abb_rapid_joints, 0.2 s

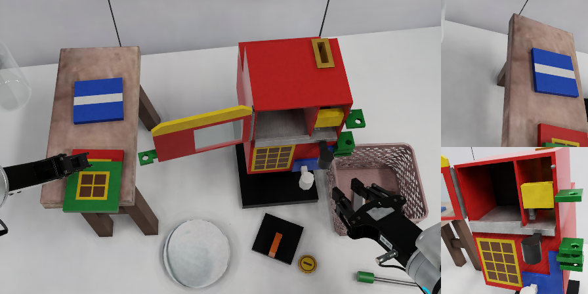R joints -20 110 -127 -94 -29 1 50, 367 -132 162, 83 37 -41, 35 -93 -12, 28. L joints -20 -104 68 99 -50 -91 -9, 412 245 241, 48 -35 -80, 0 -92 40, 24. Camera 109 81 834, 46 -6 -88, -12 -99 0
T_ROB_R: MoveAbsJ [-20.4,109.6,-126.6,-93.6,-28.7,1.2,49.9], vmax, fine, tool0;
T_ROB_R: g_MoveTo 28.5;
T_ROB_L: MoveAbsJ [-19.8,-104.1,67.7,99.1,-49.7,-91.2,-9.5], vmax, fine, tool0;
T_ROB_L: g_MoveTo 24.4;

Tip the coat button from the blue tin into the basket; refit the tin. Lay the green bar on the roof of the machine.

T_ROB_R: MoveAbsJ [-29.1,123.9,-122.8,-86.1,-39.4,-10.1,37.5], vmax, fine, tool0;
T_ROB_R: g_MoveTo 30.2;
T_ROB_L: MoveAbsJ [-13.8,-105.2,61.9,95.0,-58.4,-89.1,-4.1], vmax, fine, tool0;
T_ROB_L: g_MoveTo 23.8;
